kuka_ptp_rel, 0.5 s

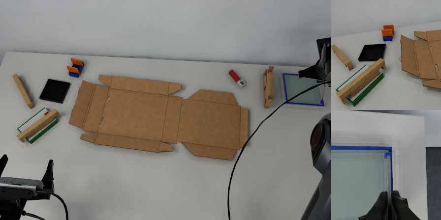R joints -14 133 -115 -17 53 -9, 533 -487 93, 32 -33 -89, -2 -94 34, 2. L joints 7 1 -1 -13 21 21, 181 305 178, 96 4 -29, 0 -99 -16, 99. Camera 14 -31 821, 45 3 -89, 6 -100 0

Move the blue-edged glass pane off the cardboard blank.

R: PTP_REL {A1 -0.01, A2 -0.07, A3 0.03, A4 0.01, A5 0.02, A6 -0.02}
R: GRIP(0.0)
